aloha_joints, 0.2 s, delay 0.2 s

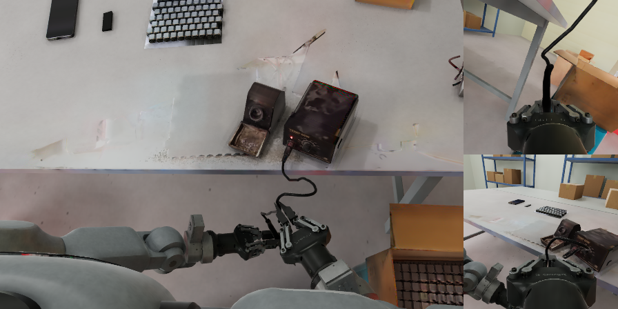R joints -80 -2 -36 130 31 30 36, 282 -207 109, 80 46 -38, 52 -85 7, 5. L joints 43 -78 65 -49 -61 -24 21, 303 -214 -184, 21 -93 -31, -86 -32 39, 19. Camera 8 -219 856, 45 13 -88, 6 -99 -11
[0.745, -1.358, 1.128, -0.849, -1.058, -0.414, 0.363, 0.19, -1.390, -0.032, -0.626, 2.268, 0.546, 0.518, 0.624, 0.05]

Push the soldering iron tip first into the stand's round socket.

[0.745, -1.354, 1.128, -0.851, -1.058, -0.414, 0.364, 0.00, -1.390, -0.032, -0.626, 2.268, 0.546, 0.518, 0.624, 0.00]
